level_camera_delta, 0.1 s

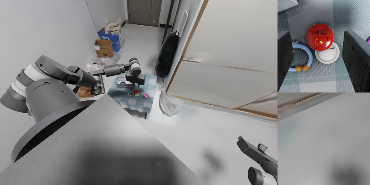R 672 652 62, 52 65 55, 72 -1 -69, 86. L -20 695 548, 4 99 13, 95 0 -30, 40. Base. Head 42 56. Camera 792, 0 83 56, 100 0 0

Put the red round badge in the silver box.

R500500500500500500500 L500508505501502500499 B500500500 E499500
